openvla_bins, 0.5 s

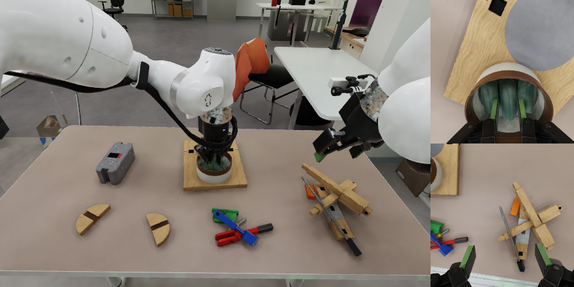R 280 30 551, -9 54 84, 98 -8 16, 82. L -1 61 749, -2 80 60, 81 -34 48, 31. Camera 563, 3 -79 -61

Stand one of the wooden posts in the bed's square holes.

128 128 128 128 128 128 255 129 98 105 128 128 128 98
